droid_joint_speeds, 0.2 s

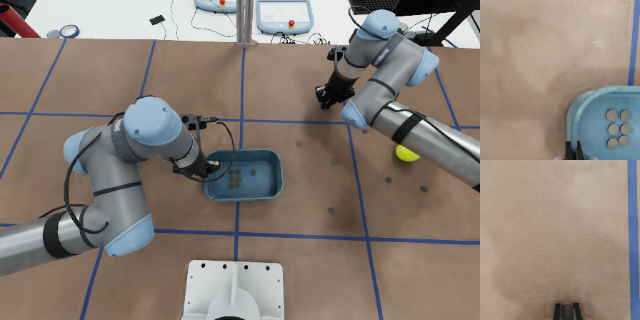R joints 52 -49 58 -67 124 50, 671 -326 14, 0 0 -100, -2 -100 0, 18. L joints -26 -123 -100 -97 -109 -78, 372 99 68, 1 -11 -99, 7 -99 11, 7. Camera 199 -14 647, 36 1 -93, 3 -100 0

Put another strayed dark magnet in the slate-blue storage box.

[-0.04, -0.16, 0.71, -0.52, -0.02, 0.01, 1.00, 0.00, 0.00, 0.00, 0.00, 0.00, 0.00, 1.00]
